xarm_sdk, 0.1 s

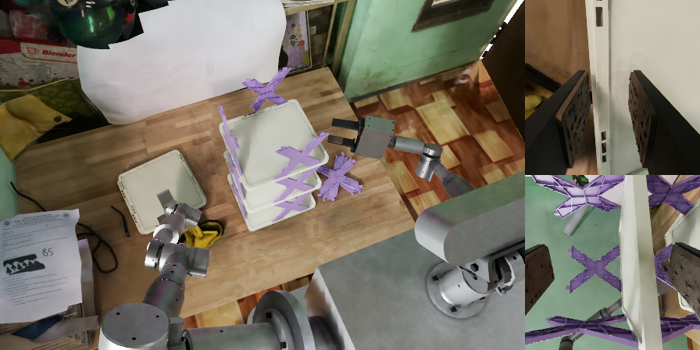R 577 -195 382, 56 83 -1, -1 0 -100, 77. L 643 356 47, 35 6 -94, 93 14 35, 25. Base. Camera 7 261 1408, 44 -17 -88, -36 -93 0
right.set_servo_cartesian([577.4, -194.8, 382.1, -90.4, 0.7, -34.2])
right.set_gripper_position(844)
left.set_servo_cartesian([643.3, 356.0, 46.6, 159.4, -0.2, 98.5])
left.set_gripper_position(268)
base.move(0.0, 0.0, 0.0)

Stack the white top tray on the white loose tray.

right.set_servo_cartesian([579.1, -195.0, 388.7, -89.9, 0.4, -34.2])
right.set_gripper_position(850)
left.set_servo_cartesian([654.5, 354.9, 71.2, 158.1, -0.3, 98.6])
left.set_gripper_position(439)
base.move(0.0, 0.0, -0.2)
